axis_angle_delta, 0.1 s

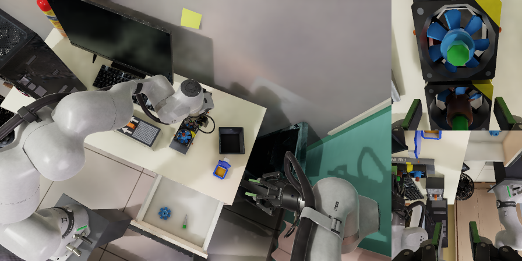R 435 -263 286, -14 78 -61, -98 -17 0, 34. L 617 64 43, -1 0 -100, 3 -100 0, 85. Camera 294 -122 1147, 26 13 -96, 47 -88 1

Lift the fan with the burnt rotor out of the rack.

right gripper: 3.4
left position: -0.1 -0.1 0.1; rotation: -0.05 -0.05 -1.00 0.5; gripper: 4.5
